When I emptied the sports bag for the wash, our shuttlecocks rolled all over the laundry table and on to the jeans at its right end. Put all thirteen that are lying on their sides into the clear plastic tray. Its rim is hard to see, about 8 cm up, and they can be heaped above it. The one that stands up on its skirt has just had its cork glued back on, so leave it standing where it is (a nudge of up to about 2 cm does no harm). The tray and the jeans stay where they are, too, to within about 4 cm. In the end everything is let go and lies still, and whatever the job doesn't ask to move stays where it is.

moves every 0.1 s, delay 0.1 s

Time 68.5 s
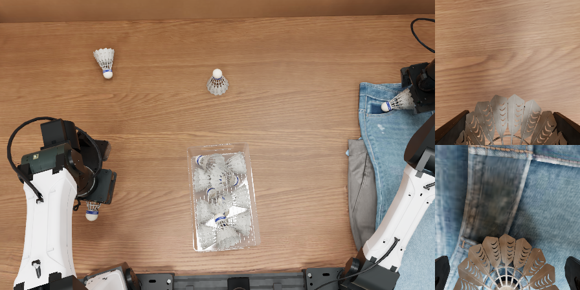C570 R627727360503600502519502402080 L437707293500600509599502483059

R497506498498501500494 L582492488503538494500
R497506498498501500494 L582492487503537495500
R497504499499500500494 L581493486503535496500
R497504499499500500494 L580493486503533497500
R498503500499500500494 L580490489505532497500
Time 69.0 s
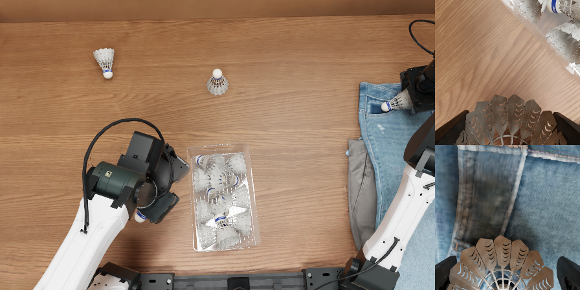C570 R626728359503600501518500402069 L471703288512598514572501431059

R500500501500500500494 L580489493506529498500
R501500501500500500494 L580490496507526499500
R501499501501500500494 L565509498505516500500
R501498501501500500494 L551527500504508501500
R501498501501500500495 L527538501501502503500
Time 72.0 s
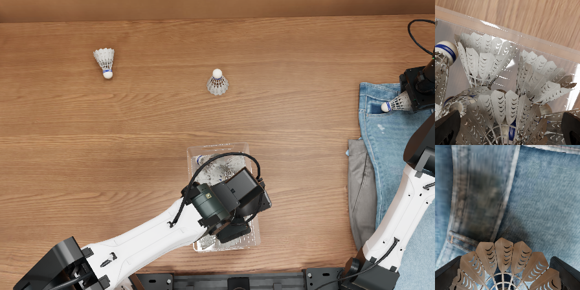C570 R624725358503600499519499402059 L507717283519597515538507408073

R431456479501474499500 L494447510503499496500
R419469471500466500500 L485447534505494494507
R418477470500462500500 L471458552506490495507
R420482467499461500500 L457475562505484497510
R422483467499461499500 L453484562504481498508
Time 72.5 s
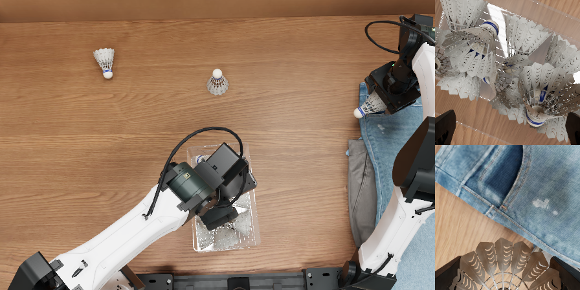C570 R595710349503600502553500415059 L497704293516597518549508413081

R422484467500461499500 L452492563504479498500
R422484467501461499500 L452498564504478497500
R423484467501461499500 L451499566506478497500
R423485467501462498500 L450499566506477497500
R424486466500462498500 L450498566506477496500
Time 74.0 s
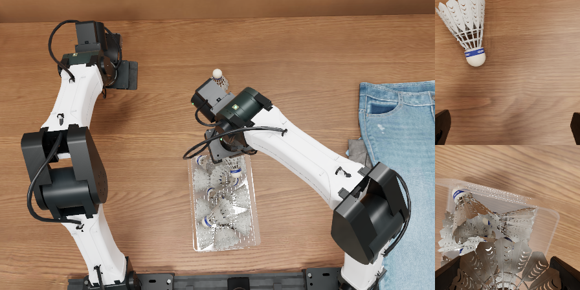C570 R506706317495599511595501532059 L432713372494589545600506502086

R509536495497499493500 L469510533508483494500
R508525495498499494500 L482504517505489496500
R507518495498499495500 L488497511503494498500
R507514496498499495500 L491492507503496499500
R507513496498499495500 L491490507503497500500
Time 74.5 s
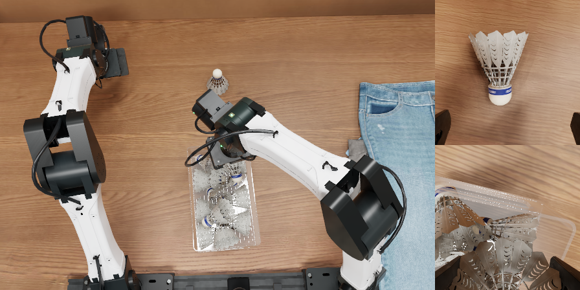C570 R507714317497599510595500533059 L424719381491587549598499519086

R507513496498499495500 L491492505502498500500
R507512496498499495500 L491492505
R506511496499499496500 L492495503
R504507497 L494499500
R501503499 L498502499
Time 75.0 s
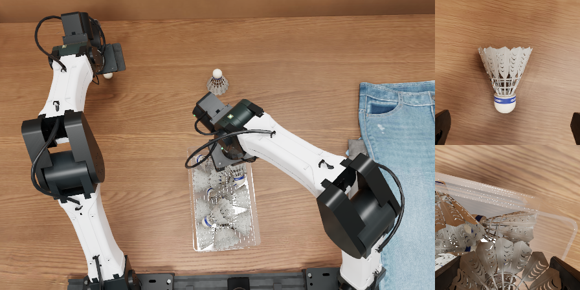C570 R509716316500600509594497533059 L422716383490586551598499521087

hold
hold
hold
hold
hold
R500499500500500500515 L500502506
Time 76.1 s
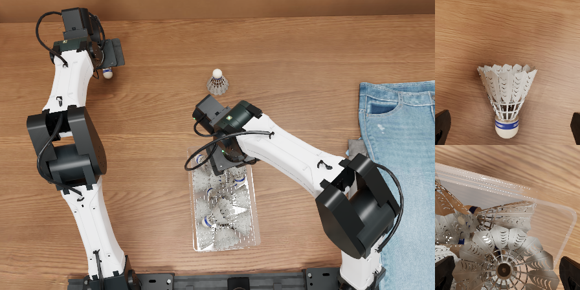C570 R510716314504600506594494534074 L420720390490585552598499521087

R533442496507501505500 L496526522
R553443494511500507500 L497523517
R576458488511501505500 L498515514
R585474484509500502500 L498510512
R585485482508499500500 L499507508
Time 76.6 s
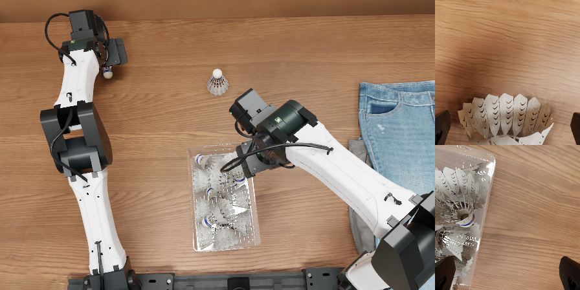C570 R529700309501599512595495532074 L419730398490584553598498522087

R584489482508497500500 L499508506
R580490482509496501500 L500506503500500500495
R577491482509495501500 L500504501500500500495
R558493485507493501500 L500502500500500500494
R540495488505491501500 L500501500500500500494
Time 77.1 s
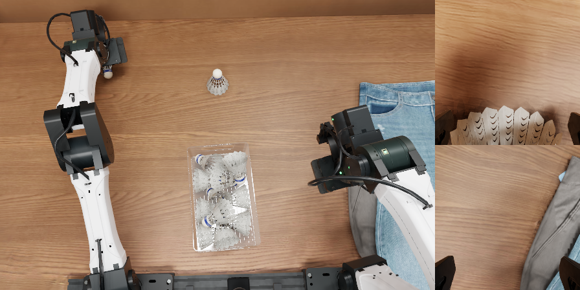C570 R565697302503598522596491526074 L418732399490584553598498522082

R517498492502491502500 L500501500500500500494
R505498495501493502500 L500501500500500500494
R498498497501495503500 L500501500500500500494
R497497497502498503500 L500501500500500500494
R498497497502499503500 L500501500500500500494
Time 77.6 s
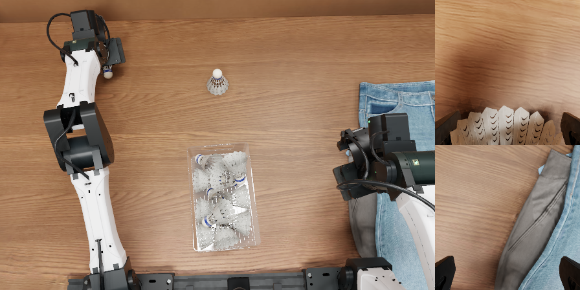C570 R573697300503597523594490533074 L418732399490584553598498522071

R498497497502500503500 L500501500500500500494
R498498498501500503500 L500501500500500500494
R498499498 L500501500500500500494
L500501500500500500494
L500501500500500500494
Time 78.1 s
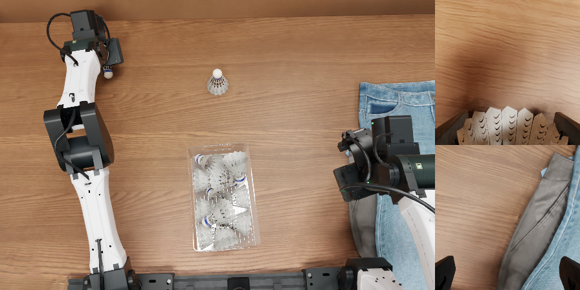C570 R572696300500597525594492533074 L418732399490584553598498522061

L500501500500500500494
L500501500500500500495
L500501500500500500495
L501489497500500500507
L501478495
L507460487499499499500
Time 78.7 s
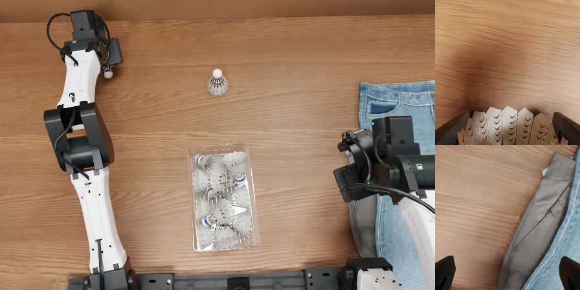C570 R572696299499597525594492533074 L418732400490584553598498522060

L512442480499497499500
L526433465499492497500
L536429454500487496500
L550437444499484495500
L555451439498482494500
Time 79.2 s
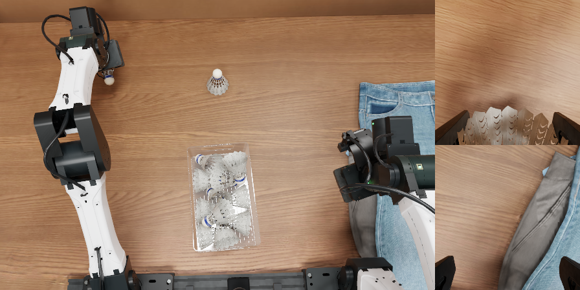C570 R572696299499597525594492533074 L425720386489589545595497530060

L553465435496479493500
L549473432495477494500
L547474432495475494500
L547472432496475495500
L547471433498474496500
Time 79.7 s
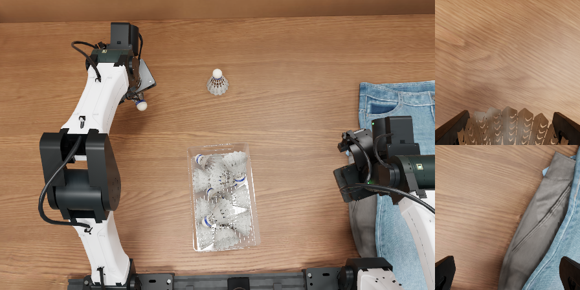C570 R572696299499597525594492533074 L448712359487594531586495551060

L546473433498474497500
L546476432498473497500
L545478432498473498500
L544479432499472498500
L544480432499472498500
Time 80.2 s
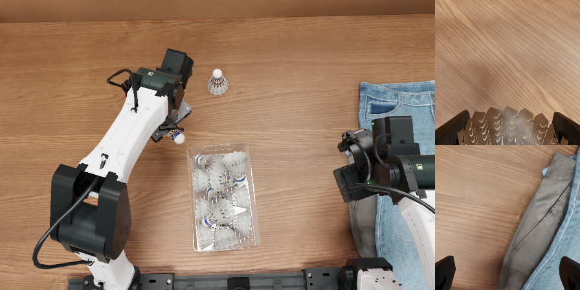C570 R572696299499597525594492533074 L469705332483597517569500572060

L543483433499472499500
L542486433500473499500
L534505444501478499500
L526522454502483499500
L511532469501488499500
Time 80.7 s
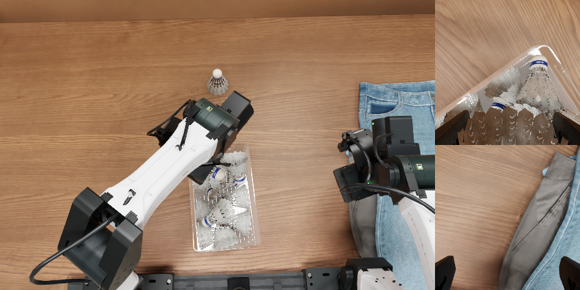C570 R572696299499597525594492533074 L489703308479597508549503587060

L503534480500492499500
L497526488500495500500
L496520489
L497512490
L497507490
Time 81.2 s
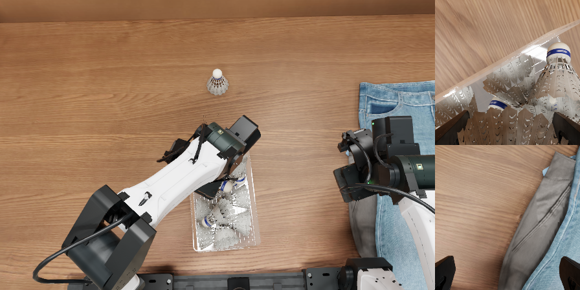C570 R572696299499597525594492533074 L491714304480598509541500591060

L497504490
L497503490
L497503490
L498501493
L499499497
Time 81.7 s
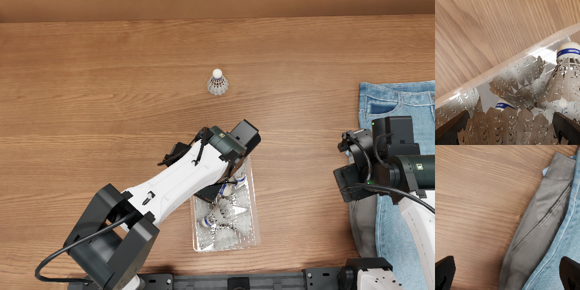C570 R572696299499597525594492533074 L491716302479597508542502591060

L500498499
L500498499
L500498500
L500497500
L501497501
L501497501
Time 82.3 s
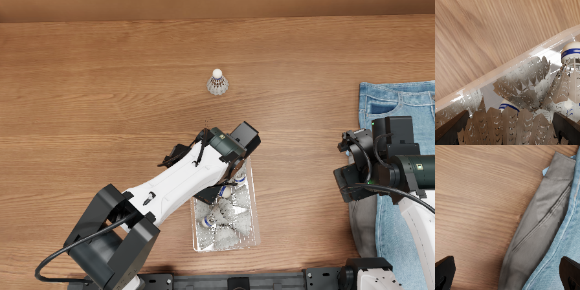C570 R572696299499597525594492533074 L490717301478597507542503591060

L501498501
hold
hold
hold
L500499500500500500515
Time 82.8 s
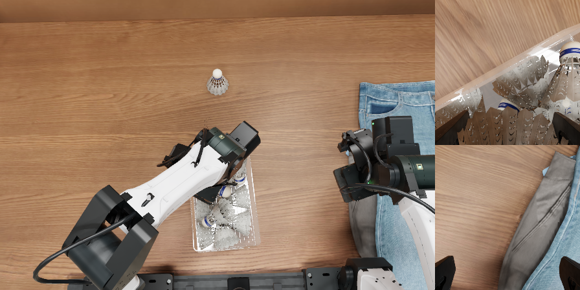C570 R572696299499597525594492533074 L491716301479597508542502591060

L500499500500500500515
L501500501500500499509
L501500501
hold
hold
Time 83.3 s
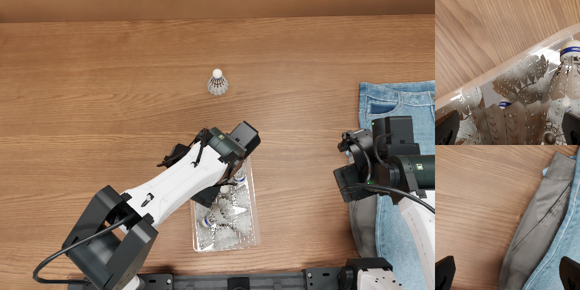C570 R572696299499597525594492533074 L491716301479597507542502591074

L502490499
L504481499
L501464499501501499500
L499452501503503497500
L474453498506516492500
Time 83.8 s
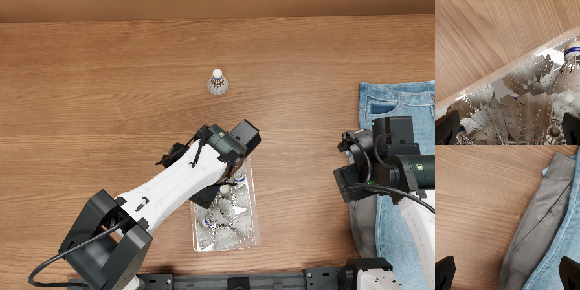C570 R572696299499597525594492533074 L489710299477597505542505591074

L452461496507528488500
L431475490507537490500
L427489486506544494500
L445500487504542498500
L462504489503538500500
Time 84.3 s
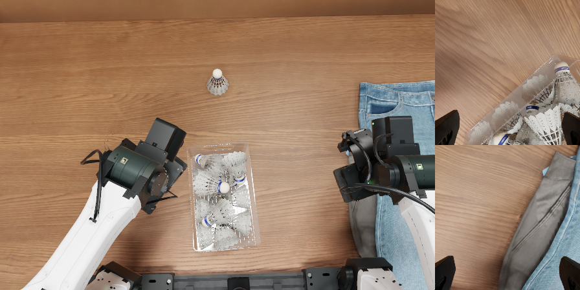C570 R572696299499597525594492533074 L466695296497597523563484576074

L484506494500529500500
L495506496498520500500
L501506498498512500500
L501506499498506500500
L500506499498503501500
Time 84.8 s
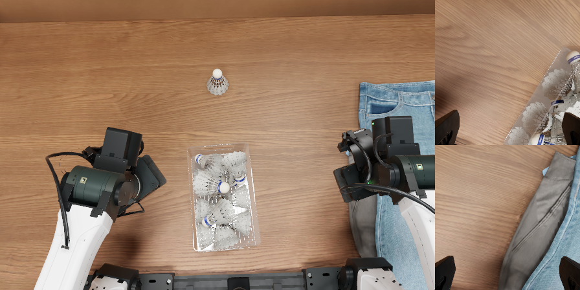C570 R572696299499597525594492533074 L460694294504596526581482556074

L499505500
L499505500
L499504500
L499503500
L500502500
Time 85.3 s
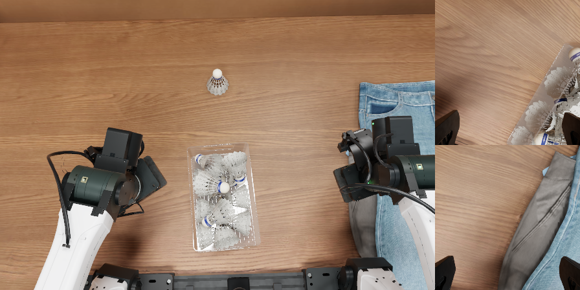C570 R572696299499597525594492533074 L460695294504597525582483554074

hold
hold
hold
hold
hold
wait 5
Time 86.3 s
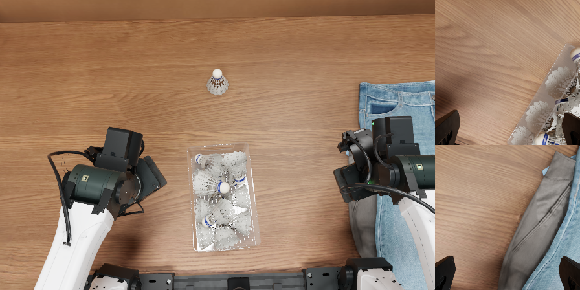C570 R572696299499597525594492533074 L460696294504597524582483555074

hold
hold
hold
hold
hold
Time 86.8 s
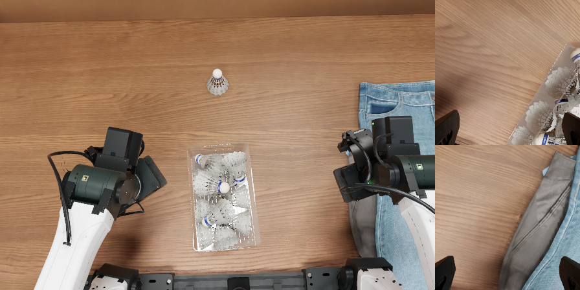C570 R572696299499597525594492533074 L460696294504597524582483555074

done
